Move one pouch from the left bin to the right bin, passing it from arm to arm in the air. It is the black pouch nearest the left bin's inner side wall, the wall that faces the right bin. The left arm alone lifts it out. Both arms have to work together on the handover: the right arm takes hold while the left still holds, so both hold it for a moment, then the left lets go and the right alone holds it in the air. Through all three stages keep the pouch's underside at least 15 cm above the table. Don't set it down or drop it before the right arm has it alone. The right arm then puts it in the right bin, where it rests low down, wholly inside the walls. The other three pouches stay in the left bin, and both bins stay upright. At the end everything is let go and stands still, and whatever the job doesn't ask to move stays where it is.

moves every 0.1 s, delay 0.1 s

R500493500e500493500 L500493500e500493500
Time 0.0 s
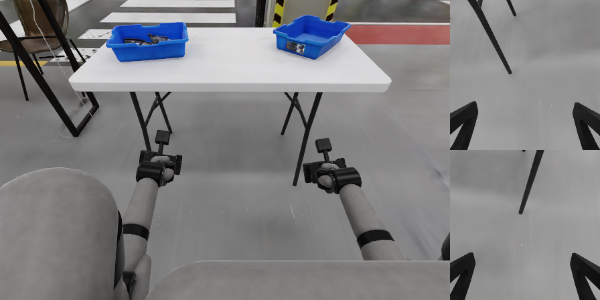C546 R586659380514567572598479501089e574604264 L443653386487563576598521499089e453603267

R498486501e500486501 L499485501e500486501
R498480501e500480501 L499479501e500480501
R498478501e499478501 L500478500e500478500
R498478501e499478501 L499478500e500478500
R498478501e500478501 L499478500e500478500
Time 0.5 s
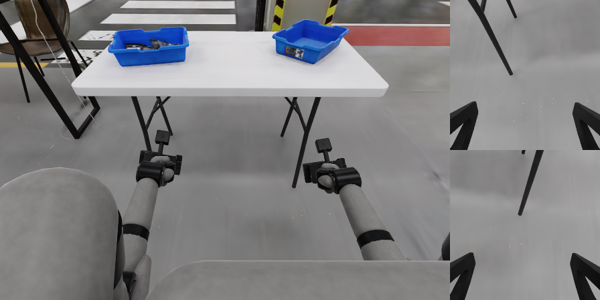C546 R586659380514567572598479501089e574604264 L443653386487563576598521499089e453603267

R498478501e500478500 L500478500e500478500
R498478501e499478500 L500477501e500478501
R498478501e499478500 L499477501e500478501
R497478501e499478500 L499478500e500478500
R498477501e500478500 L499478500e500478500
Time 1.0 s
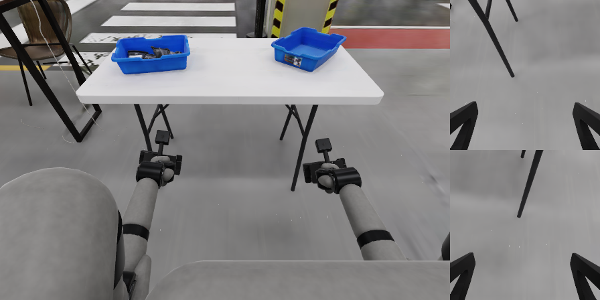C546 R586659380514567572598479501089e574604264 L443653386487563576598521499089e453603267

R498477501e500478500 L500477501e500478501
R498478500e500478500 L499477501e500478501
R498478500e499478500 L499478500e500478500
R499478500e499478500 L499478500e500478500
R499478501e500478501 L500477501e500478501
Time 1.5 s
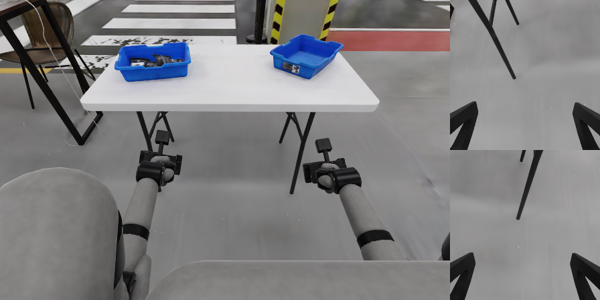C546 R586659380514567572598479501089e574604264 L443653386487563576598521499089e453603267

R499478501e500478501 L500477501e500478501
R499478501e500478501 L499478500e500478500
R499478500e499478500 L499478500e500478500
R499478500e499478500 L500478500e500478500
R498478501e500478500 L500478500e500478500
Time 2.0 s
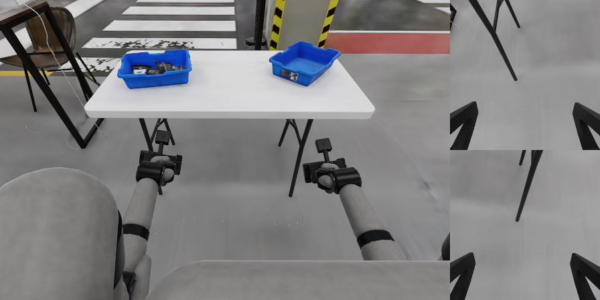C546 R586659380514567572598479501089e574604264 L443653386487563576598521499089e453603267

R498478501e500478501 L499478500e500478500
R498478501e500478500 L499477501e500478501
R499478500e499478500 L500477501e500478501
R499478500e499478500 L499477501e500478501
R498478500e500478500 L499478500e500478500
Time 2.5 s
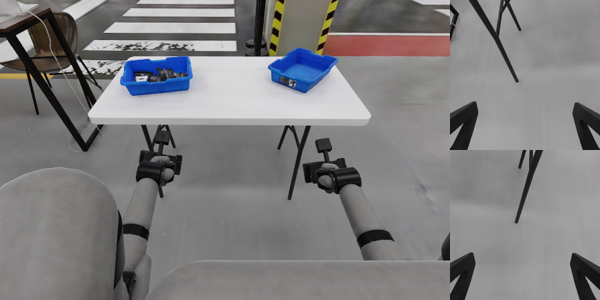C546 R586659380514567572598479501089e574604264 L443653386487563576598521499089e453603267

R498478501e500478501 L500478500e500478500
R499478501e500478501 L500477500e500478500
R499478501e499478500 L499477501e500478501
R499478500e499478500 L499477501e500478501
R498478500e500478500 L499478500e500478501
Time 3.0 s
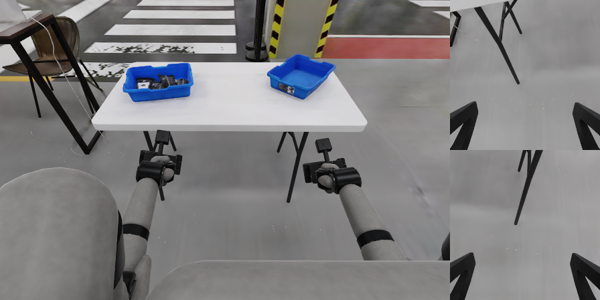C546 R586659380514567572598479501089e574605264 L443653386487563576598521499089e453604267

R498482501e500482500 L500482500e500482500
R499489501e500489501 L499489501e500489501
R499496500e499495500 L500494501e500494501
Re499496500 Le500496501
R499498500e499496501 Le500496500
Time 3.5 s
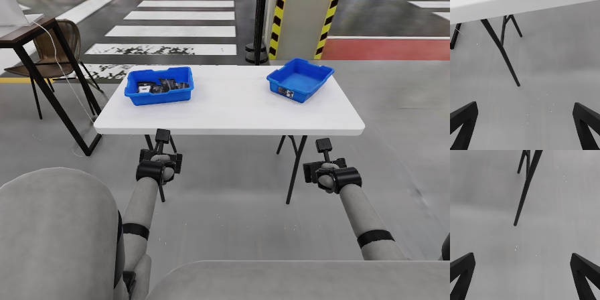C546 R586659380514567572598479501089e574604264 L443652386488563577598520499089e453603267

R499498500e499496501 L498499500e500496500
R499498500 L498499500
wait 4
R495493496502496502500 L500496496499508503500
R491487493503492504500 L501493492499515506500
R489486490503490506500 L498491490498519508500
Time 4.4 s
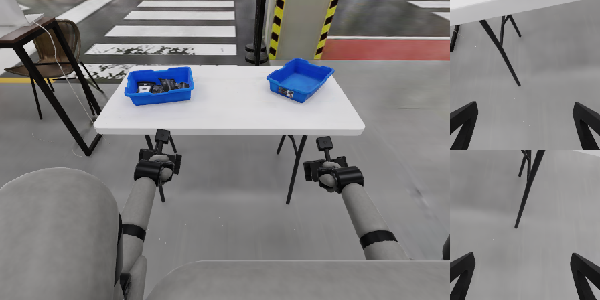C546 R585656380511566575598480503089e576604262 L443650386491563577597523493089e450602266

R490491487503490506500 L499495488498519509500
R490490487503490506500 L499493489498519509500
R493486489504490505500 L500492489498519508500
R494484491505490505500 L499491490499519508500
R493485491504490505500 L499492489499519509500
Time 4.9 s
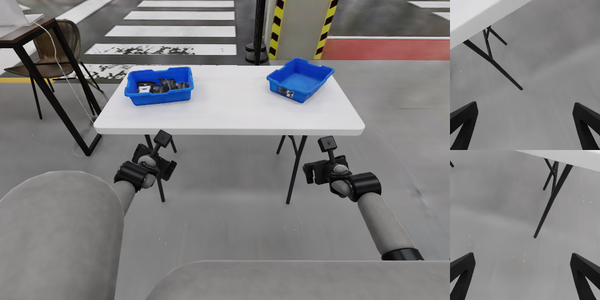C546 R578648375489560579597490522089e583604252 L443646380509565575584536459089e434595260

R492486489504491505500 L500494488498519509500
R491485490504491505500 L501493489498519508500
R491486490504490505500 L501492489498519508500
R492486490504490505500 L501492490498519508500
R492484490505490505500 L501492489498520508500
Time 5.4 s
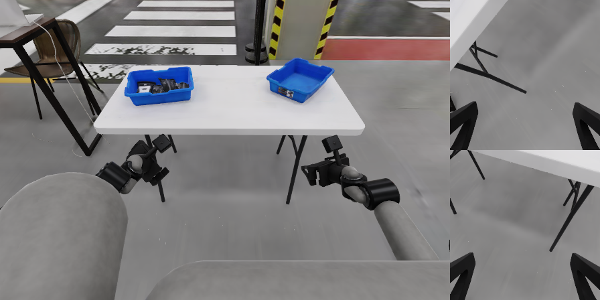C546 R573641370471554579593497537089e587603246 L443643374523570568561544434089e422585257

R491484489504490506500 L500493489498520509500
R491485489504490506500 L499491491499519509500
R492485490505490505500 L501491490499519508500
R491485490505490505500 L500492489498519508495
R491484489504490505500 L500493489498519509495
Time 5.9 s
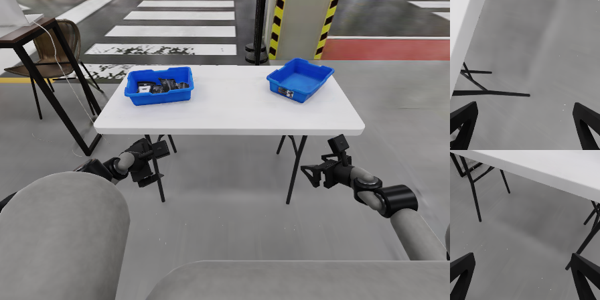C546 R568634365452544576585502552089e591601240 L444640369535575556529548417087e415576257

R491483490504490505500 L498492490498519509500
R491483490504490505500 L498493489498519508500
R491484489505490505500 L497493489498519508500
R491484489505490505500 L498493489498519509500
R491484489504490505500 L498493489498518509500
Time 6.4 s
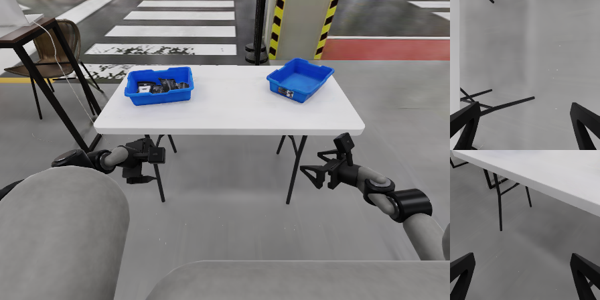C546 R562627360436534569575506566089e593600237 L444636364541582541494548412084e412568259

R491483490504490505500 L499493490498518508500
R491483490505490505500 L498493489498519508500
R491484490505490505500 L498493489498519509500
R492485489504490505500 L498492490498519509500
R493484489504490505500 L498492490498519508500
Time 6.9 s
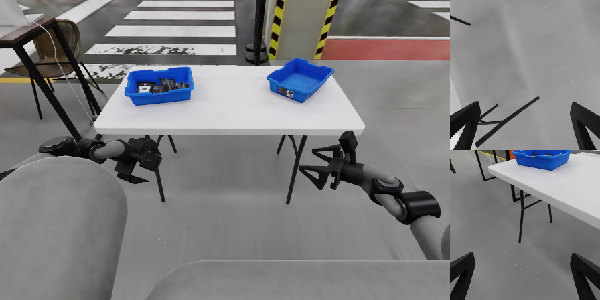C546 R556618355422522558561507579089e594599236 L444633358540588525459542419084e411563262

R493484490505491505500 L498492491498518508500
R493484490505491505500 L500493491498518508500
R493485489504490505500 L501493491499519508500
R494486490504490505500 L501492491499519508500
R494485491505491505500 L501492491498519507500
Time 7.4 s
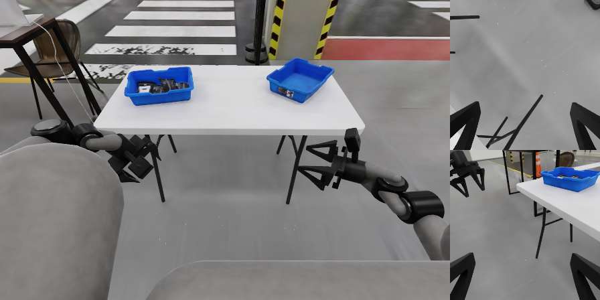C546 R551611349411511545545507589089e595598236 L443629353533594511430532436084e412560266

R493485490505491505500 L500492491498519507500
R493483491505490505500 L500492492499518508500
R493483491505490505500 L501492491499519508500
R492485491504491505500 L500493492499517507500
R493488492503492505500 L500494494499514506500
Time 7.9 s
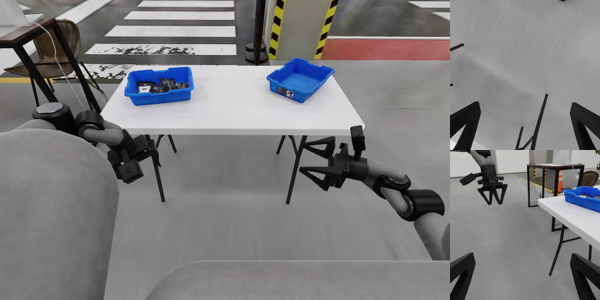C546 R547604344405500530530504595089e595598238 L443625347523597499410521462084e413558271

R495490494503494504500 L500495495499512506500
R498493497502497502500 L500498498499507504500
R498494497502497502500 L500498499500506503500
R497493497503496502500 L500498497499507503500
R496492496503496502500 L501498496499508503500
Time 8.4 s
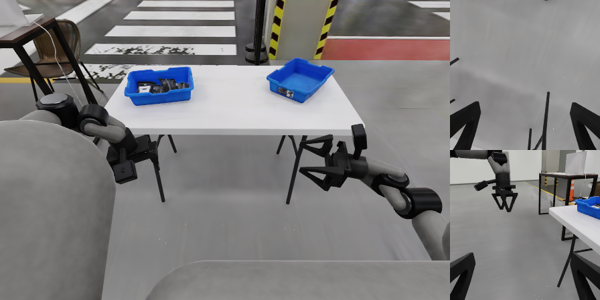C546 R545601342403495523523502597089e595598239 L442624345516599495404514475084e414556273

R497492497503496502500 L501497497500508503500
R497492496502495503500 L500497497500508504500
R498494497502497502500 L500498497499506503500
R500497499 L501499499500503501500
hold
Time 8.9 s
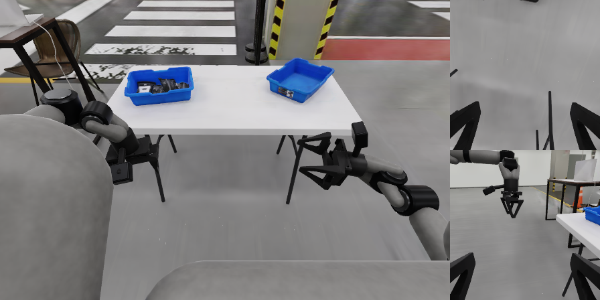C546 R544599341402492518518501598089e595598240 L442623344512599493402511483084e415555275

hold
hold
hold
B505500500
B510500500
B515500500
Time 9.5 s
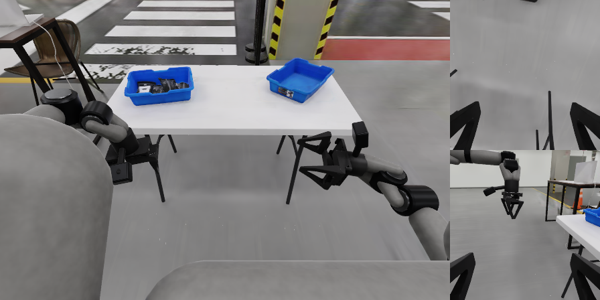C546 R544598340402492518518500598089e595598241 L442623344511599493402510484084e415555275

B518500500
B520500500
B520500500
B520500500
B520500500
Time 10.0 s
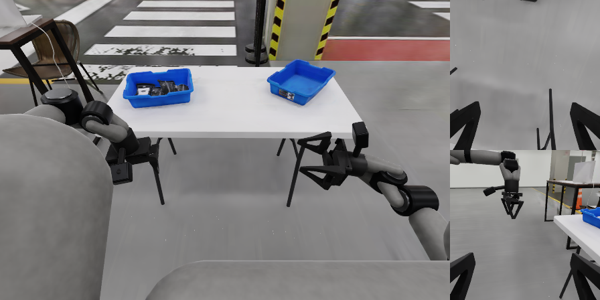C546 R544598340402492518518500598089e595598240 L442623344511599493402510484084e415555275

B520500500
B519500500
B519500500
B519500500
B520500500
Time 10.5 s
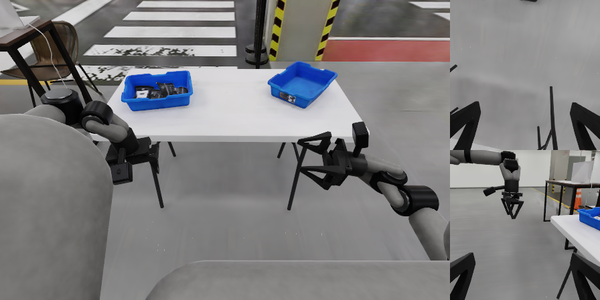C546 R544598340402492518518500598089e595598240 L442623344511599493402510484084e415555275

B520500500
B520500500
B520500500
B520500500
B520500500
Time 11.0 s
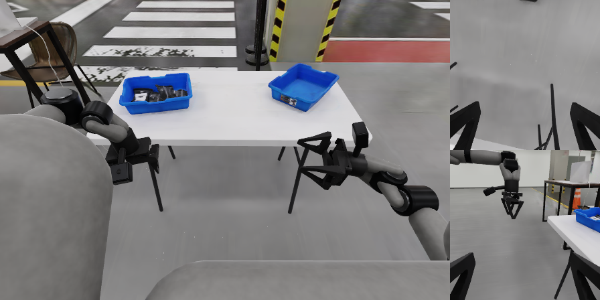C546 R544598340402492518518500598089e595598240 L442623344511599493402510484084e415555275

B520500500
B520500500
B519500500
B519500500
B519500500
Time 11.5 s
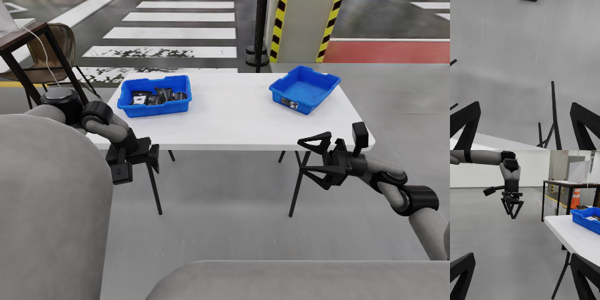C546 R544598340402492518518500598089e595598240 L442623344511599493402510484084e415555275

B520500500
B520500500
B520500500
B520500500
B520500500
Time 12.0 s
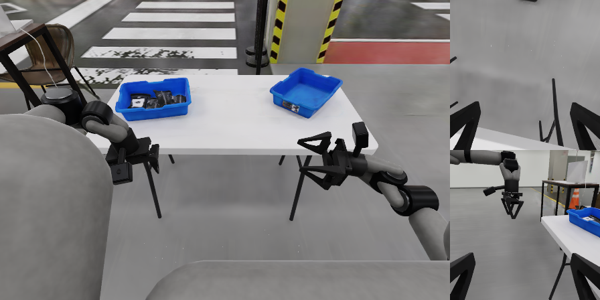C546 R544598340402492518518500598089e595598240 L442623344511599493402510484084e415555275

B520500500
B520500500
B519500500
B519500500
B519500500
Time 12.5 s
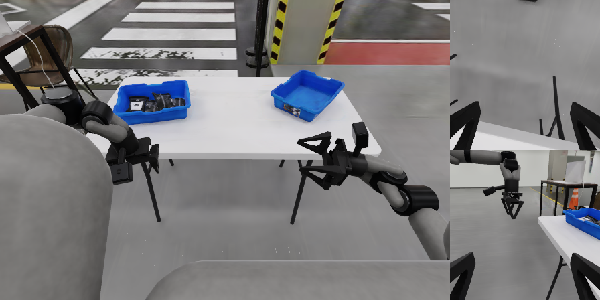C546 R544598340402492518518500598089e595598240 L442623344511599493402510484084e415555275

B520500500
B520500500
B520500500
B520500500
B520500500
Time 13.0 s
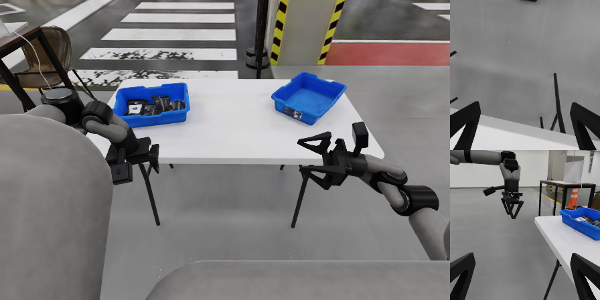C546 R544598340402492518518500598089e595598240 L442623344511599493402510484084e415555275

B520500500
B520500500
B519500500
B519500500
B519500500
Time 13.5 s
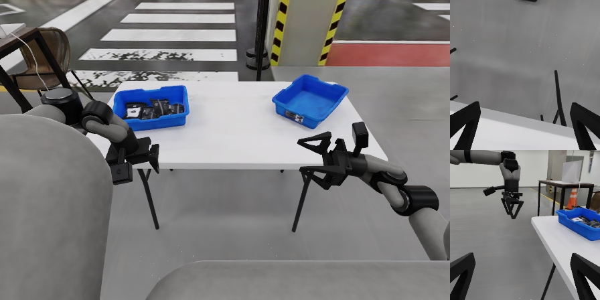C546 R544598340402492518518500598089e595598240 L442623344511599493402510484084e415555275

B519500500
B520500500
B520500500
B520500500
B520500500
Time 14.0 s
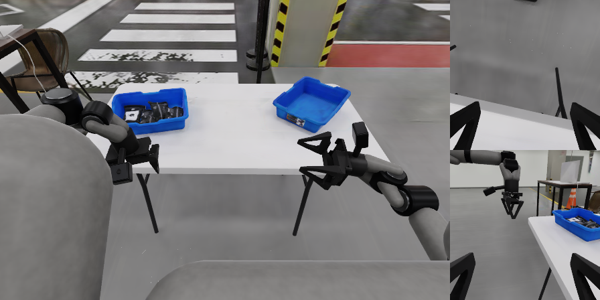C546 R544598340402492518518500598089e595598240 L442623344511599493402510484084e415555275

B520500500
B520500500
B520500500
B520500500
B519500500
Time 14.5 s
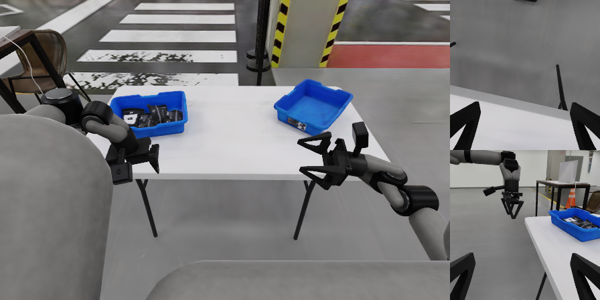C546 R544598340402492518518500598089e595598240 L442623344511599493402510484084e415555275

B519500500
B519500500
B520500500
B520500500
B520500500
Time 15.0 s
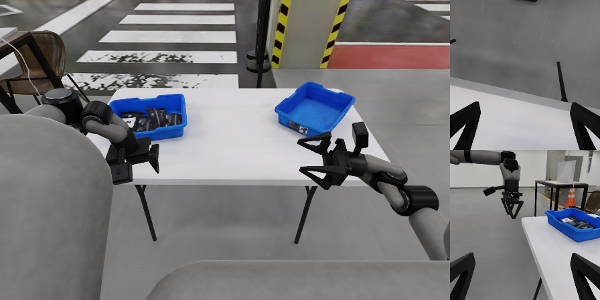C546 R544598340402492518518500598089e595598240 L442623344511599493402510484084e415555275

B520500500
B520500500
B520500500
B520500500
B519500500
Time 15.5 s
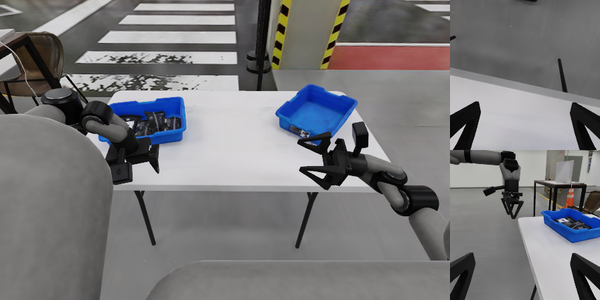C546 R544598340402492518518500598089e595598240 L442623344511599493402510484084e415555275

B519500500
B519500500
B520500500
B520500500
B520500500
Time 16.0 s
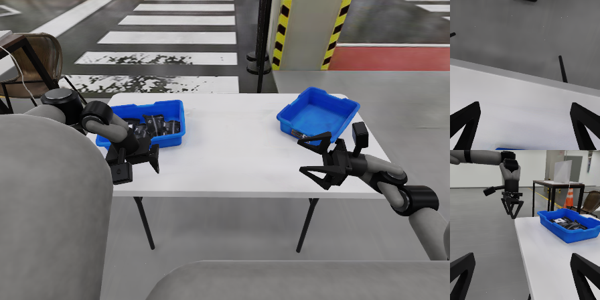C546 R544598340402492518518500598089e595598240 L442623344511599493402510484084e415555275

B520500500
B520500500
B520500500
B520500500
B519500500
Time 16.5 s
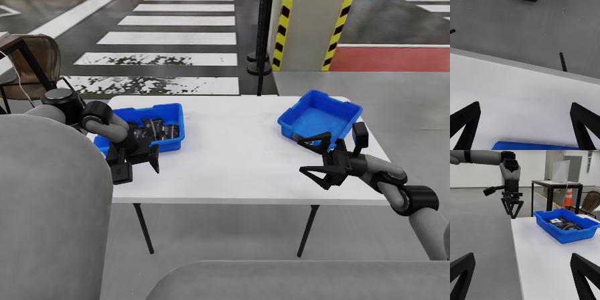C546 R544598340402492518518500598089e595598240 L442623344511599493402510484084e415555275

B519500500
B519500500
B520500500
B520500500
B520500500
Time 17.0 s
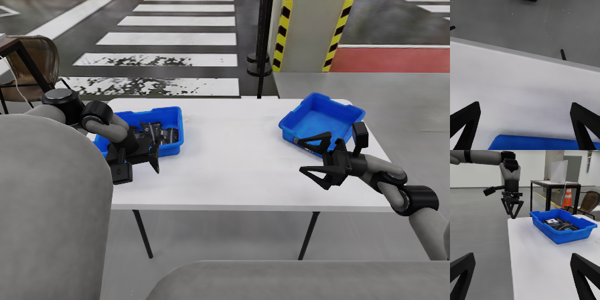C546 R544598340402492518518500598089e595598240 L442623344511599493402510484084e415555275

B520500500
B520500500
B520500500
B519500500
B519500500
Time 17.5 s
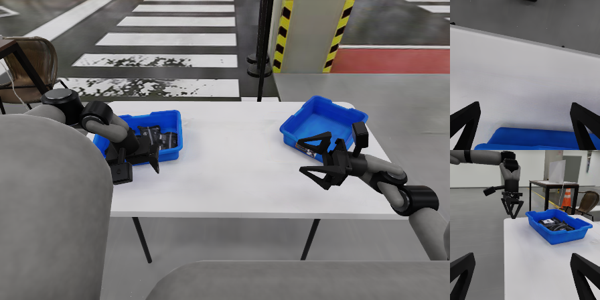C546 R544598340402492518518500598089e595598240 L442623344511599493402510484084e415555275

B519500500
B520500500
B520500500
B520500500
B520500500
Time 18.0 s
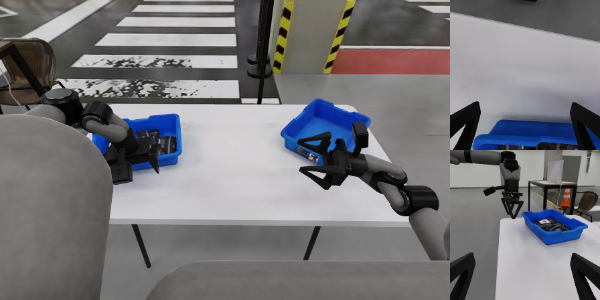C546 R544598340402492518518500598089e595598240 L442623344511599493402510484084e415555275

B520500500
B520500500
B520500500
B519500500
B519500500
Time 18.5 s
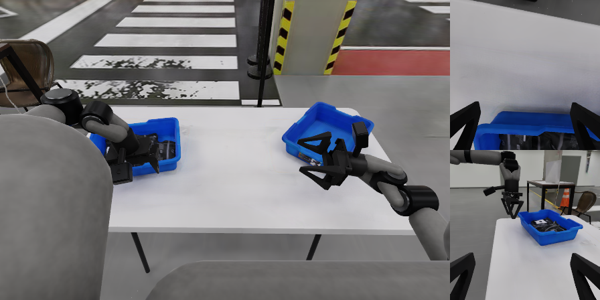C546 R544598340402492518518500598089e595598240 L442623344511599493402510484084e415555275

B519500500
B520500500
B520500500
B520500500
B520500500
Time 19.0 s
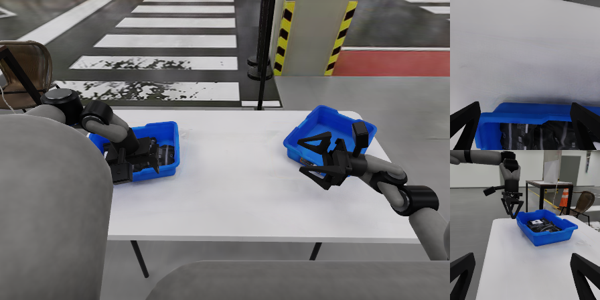C546 R544598340402492518518500598089e595598240 L442623344511599493402510484084e415555275

B520500500
B520500500
B519500500
B519500500
B519500500
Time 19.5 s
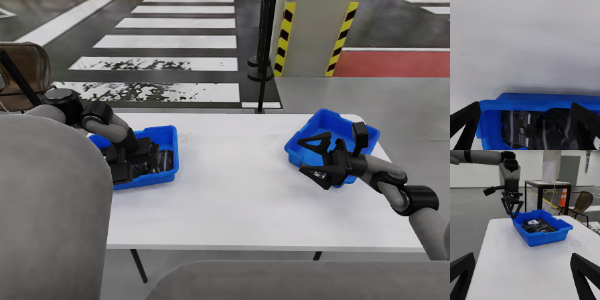C546 R544598340402492518518500598089e595598240 L442623344511599493402510484084e415555275

B520500500
B520500500
B520500500
B520500500
B520500500
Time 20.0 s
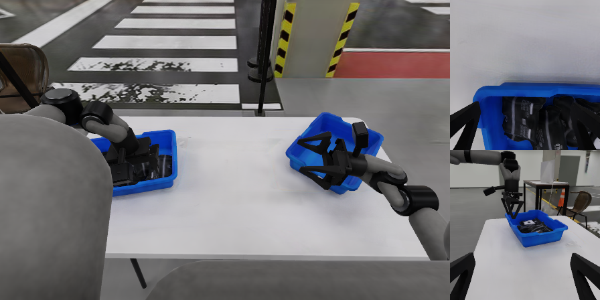C546 R544598340402492518518500598089e595598240 L442623344511599493402510484084e415555275

B520500500
B520500500
B519500500
B519500500
B519500500
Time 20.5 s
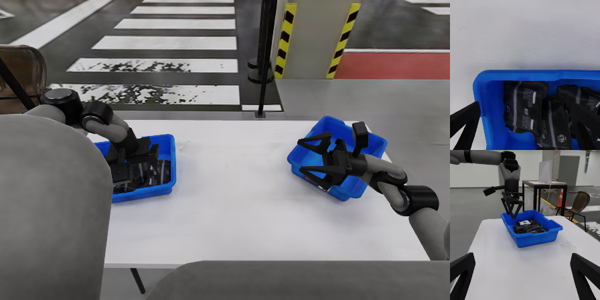C546 R544598340402492518518500598089e595598240 L442623344511599493402510484084e415555275

B519500500
B520500500
B520500500
B520500500
B520500500
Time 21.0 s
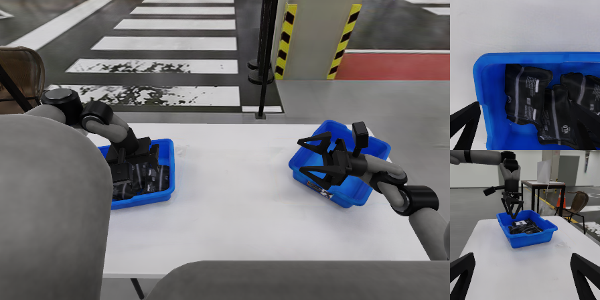C546 R544598340402492518518500598089e595598240 L442623344511599493402510484084e415555275

B520500500
B520500500
B520500500
B519500500
B519500500
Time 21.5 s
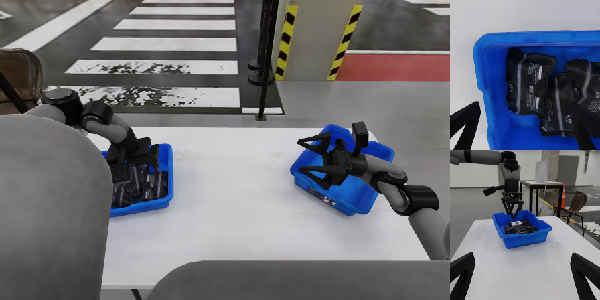C546 R544598340402492518518500598089e595598240 L442623344511599493402510484084e415555275

B519500500
B515500500
B510500500
B505500500
hold
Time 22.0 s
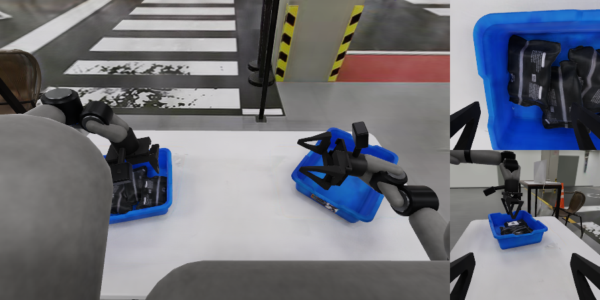C546 R544598340402492518518500598089e595598240 L442623344511599493402510484084e415556274

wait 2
L501513496
L501528491
L504536486
L505526488
L504520495
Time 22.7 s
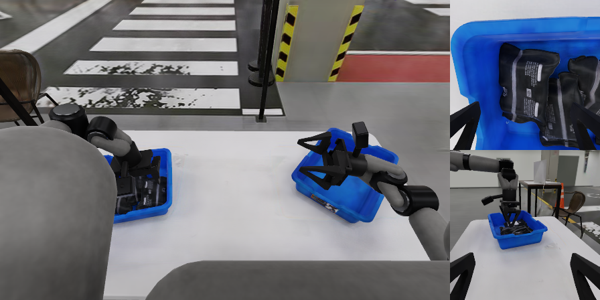C546 R544598340402492518518500598089e595598240 L442635339510599492402509485084e416562272

L501516501
L502516501e506507503
L502516498e504504503
L501512499
L502508500
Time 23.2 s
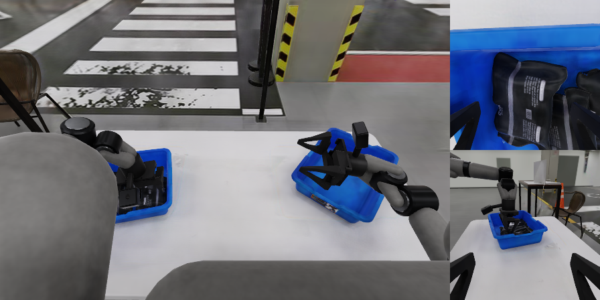C546 R544598340402492518518500598089e595598240 L443642340510599493402509485084e418567272

L501507500
L500507500
L500507500
L501507500e502498503
L500505499e500495503
